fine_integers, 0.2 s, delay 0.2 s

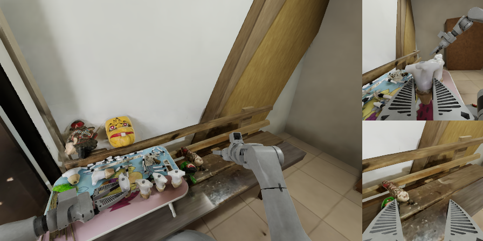R 508 -227 65, 76 0 -65, -1 -100 -1, 119. L 274 274 77, 60 -79 -13, -80 -60 -6, 43. Base. Camera -120 23 640, 87 0 -50, 0 -100 0
50794,-22666,6535,-28538,218,-13093,11863,27402,27390,7698,17803,-9487,16111,4311,0,0,0

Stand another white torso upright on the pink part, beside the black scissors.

50791,-22664,6529,-28548,229,-13067,11866,26734,27044,6740,17762,-9618,16270,3926,-6,0,0
